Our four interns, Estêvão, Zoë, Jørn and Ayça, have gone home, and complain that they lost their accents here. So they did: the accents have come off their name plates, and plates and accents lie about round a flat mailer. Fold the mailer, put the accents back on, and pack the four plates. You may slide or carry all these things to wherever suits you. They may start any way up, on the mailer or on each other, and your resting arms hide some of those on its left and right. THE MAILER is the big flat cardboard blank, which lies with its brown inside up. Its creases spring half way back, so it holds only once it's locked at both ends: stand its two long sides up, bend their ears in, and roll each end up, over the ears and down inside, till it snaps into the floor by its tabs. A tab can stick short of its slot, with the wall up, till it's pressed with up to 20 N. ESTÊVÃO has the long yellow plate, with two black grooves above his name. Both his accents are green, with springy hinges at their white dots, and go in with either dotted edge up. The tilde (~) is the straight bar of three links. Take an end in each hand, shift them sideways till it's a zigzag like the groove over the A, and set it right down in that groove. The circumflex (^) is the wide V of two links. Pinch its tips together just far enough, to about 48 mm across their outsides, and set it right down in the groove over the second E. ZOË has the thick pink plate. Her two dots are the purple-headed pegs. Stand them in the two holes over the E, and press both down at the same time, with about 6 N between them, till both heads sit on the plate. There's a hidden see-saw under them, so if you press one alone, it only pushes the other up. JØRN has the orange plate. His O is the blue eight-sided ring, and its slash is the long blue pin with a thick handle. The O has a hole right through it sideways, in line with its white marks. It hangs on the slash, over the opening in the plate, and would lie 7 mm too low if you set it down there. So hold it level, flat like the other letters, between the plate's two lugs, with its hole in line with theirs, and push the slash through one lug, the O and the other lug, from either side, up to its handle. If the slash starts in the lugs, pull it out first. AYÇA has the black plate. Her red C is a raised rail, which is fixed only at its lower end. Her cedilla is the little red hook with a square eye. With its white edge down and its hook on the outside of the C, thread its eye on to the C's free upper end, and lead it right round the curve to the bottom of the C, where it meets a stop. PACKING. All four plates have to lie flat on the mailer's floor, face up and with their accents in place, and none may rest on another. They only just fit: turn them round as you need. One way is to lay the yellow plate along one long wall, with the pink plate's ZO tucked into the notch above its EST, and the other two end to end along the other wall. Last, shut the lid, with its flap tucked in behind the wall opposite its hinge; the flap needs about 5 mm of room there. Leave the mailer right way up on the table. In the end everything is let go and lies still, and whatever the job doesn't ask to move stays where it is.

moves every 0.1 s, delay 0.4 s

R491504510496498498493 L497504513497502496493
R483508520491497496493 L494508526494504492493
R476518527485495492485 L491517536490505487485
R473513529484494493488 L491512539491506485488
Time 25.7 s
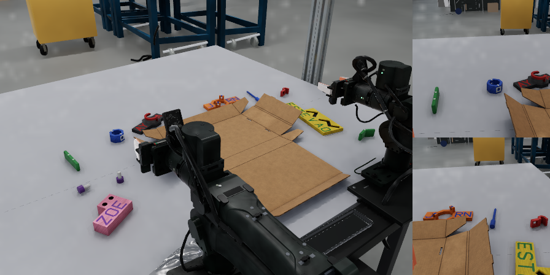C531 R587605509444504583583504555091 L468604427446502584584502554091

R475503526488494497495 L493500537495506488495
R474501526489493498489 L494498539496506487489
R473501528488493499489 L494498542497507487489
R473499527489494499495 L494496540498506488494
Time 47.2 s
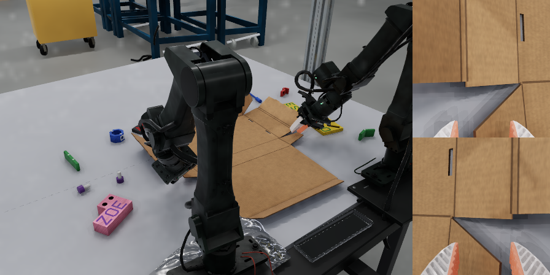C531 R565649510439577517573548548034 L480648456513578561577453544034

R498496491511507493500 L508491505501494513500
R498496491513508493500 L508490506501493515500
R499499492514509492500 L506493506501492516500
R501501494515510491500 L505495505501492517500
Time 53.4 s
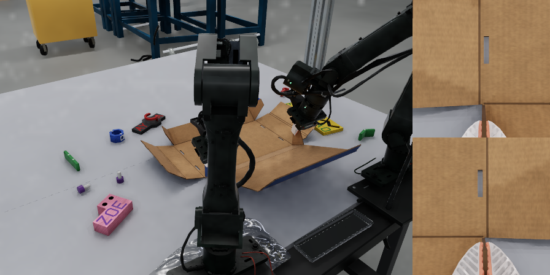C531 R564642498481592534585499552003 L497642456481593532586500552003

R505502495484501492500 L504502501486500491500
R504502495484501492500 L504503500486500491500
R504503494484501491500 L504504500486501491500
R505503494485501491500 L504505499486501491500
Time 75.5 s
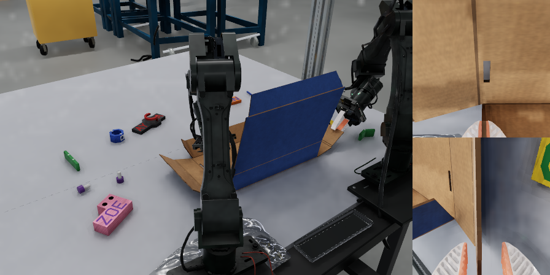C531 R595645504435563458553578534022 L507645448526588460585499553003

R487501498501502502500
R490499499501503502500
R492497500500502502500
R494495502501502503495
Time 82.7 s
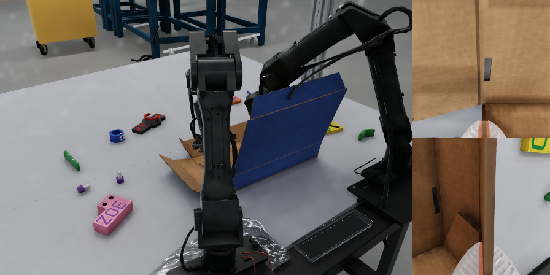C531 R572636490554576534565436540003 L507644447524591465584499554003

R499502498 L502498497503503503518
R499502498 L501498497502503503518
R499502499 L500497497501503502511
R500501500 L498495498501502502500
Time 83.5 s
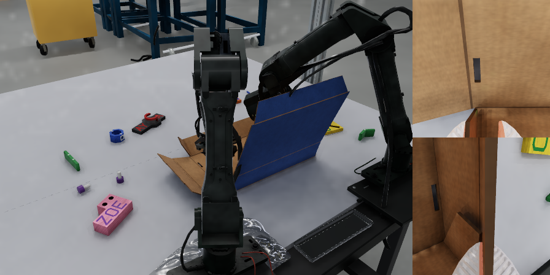C531 R571636489554577534566436540003 L508645447519594472584499554019

L494495497502503502510
L491495495502502502510
L489495493502503502515
L487493493502503502511
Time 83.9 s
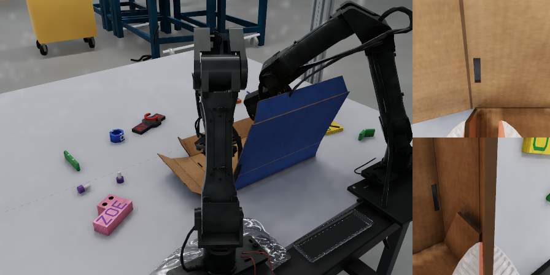C531 R571636489554577534566437540003 L508645447519594471584499555019

L488490497505503503505
L490487500508504505500
L491481503514504509500
L490476505518504512500
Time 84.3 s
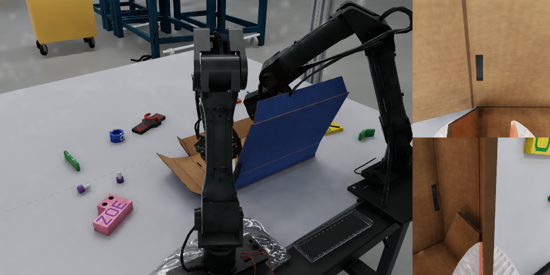C531 R571636489553578533567437540003 L507646445520593470583500555039

L488472506520503515500
L489471506520503516500
L488478509515508514500
L488484513511513512500
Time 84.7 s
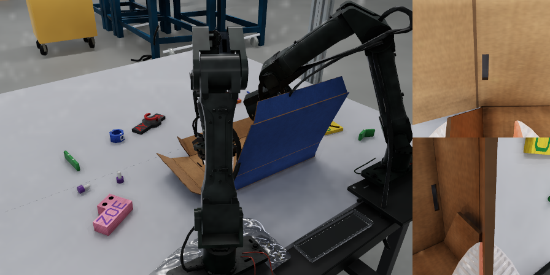C531 R571637489553578533567437540003 L506643446516597481584497555039

L488492518506519509507
L488493524504525507507
L489494530503529506507
L490497530502531505500
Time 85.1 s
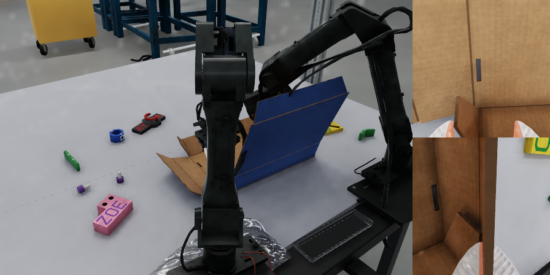C531 R571637489553578533567437540003 L505636449506600497585496552039

L490497529502531505506
L489496528501531505500
L488496528501531505505
L488496529501532505500
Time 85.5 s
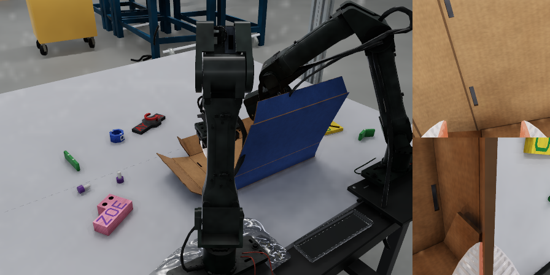C531 R571637489553578533567437540003 L504636457504600501594496534048

L487496528501532505506
L487496528501531504505
L487496528501531504506
L487497528501531504500
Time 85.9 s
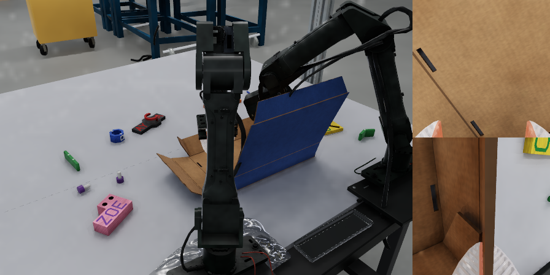C531 R571637489553578534567437540003 L503637466504600501600496507055

L488497528502531504500
L488497528502531504500
L487497528501531504500
L487498528501532504500
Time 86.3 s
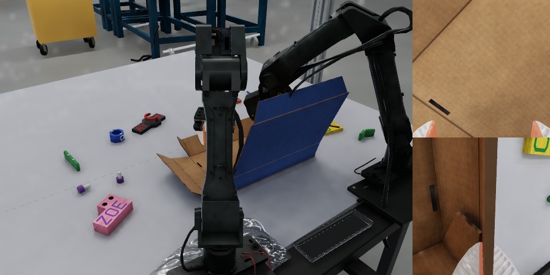C531 R571637489554577534566437540003 L502637475503600500598497479062

L487498528501532504500
L488498526501530504500
L489497519501523504500
L489497515501520504500
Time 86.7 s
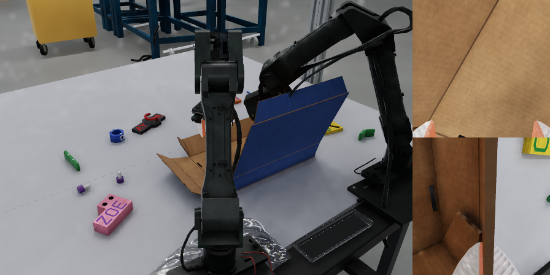C531 R571637489554577534566437540003 L501637484503600500588497453063

L489497514501518504500
L488498514501517503500
L488499512501515503500
L489499509500513503500
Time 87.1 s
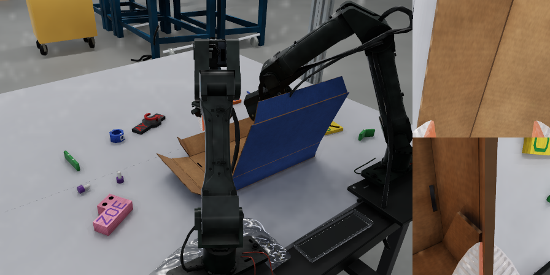C531 R571637489554577534566437540003 L500638491503600500574498433063

L489498508500512504500
L490498509501512504500
L490498510501512504500
L490498507500510503500
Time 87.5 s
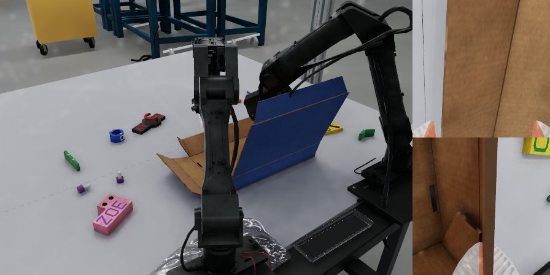C531 R571637489554577534566437540003 L499638495503600500565498424063

L490499504500508503500
L490499502500505503500
L490497501501504503500
L490497501501503504500
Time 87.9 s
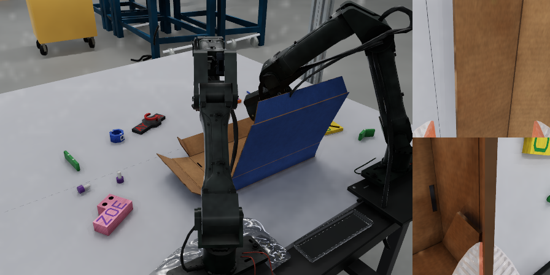C531 R571637489554577534566437540003 L499638498503600500557498418063

L490498499500503504500
L490498498500503503500
L491498499500503503500
L491498498499503503500
